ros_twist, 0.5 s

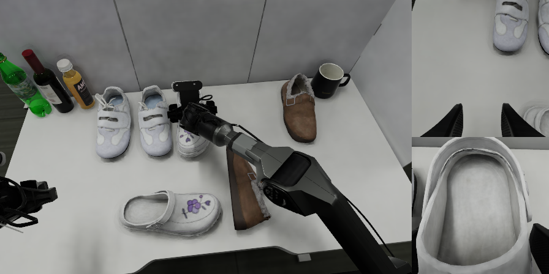R 539 43 73, 71 4 -71, 4 -100 -2, 85. L 228 355 251, 61 6 -79, 11 -99 1, 32. Camera 26 43 712, 53 -5 -84, -9 -100 0

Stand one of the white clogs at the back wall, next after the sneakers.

right_twist: {linear: {x: -0.015, y: -0.004, z: 0.013}, angular: {x: 0.00, y: 0.02, z: -0.02}}
right_gripper: {position: 0.101}
left_twist: {linear: {x: 0.000, y: 0.000, z: 0.000}, angular: {x: 0.00, y: 0.00, z: 0.00}}
left_gripper: {position: 0.032}
